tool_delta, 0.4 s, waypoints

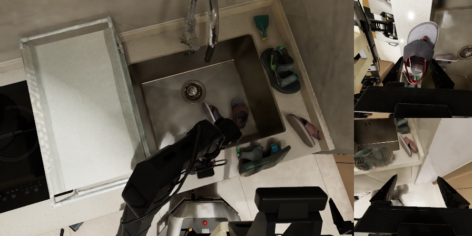R 527 707 -145, -1 53 85, 100 -3 3, 95. L 92 764 -34, -2 97 -24, -21 23 95, 59. Camera 1054, 3 99 15, 100 -3 0

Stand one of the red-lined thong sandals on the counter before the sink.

L503480517507496483460
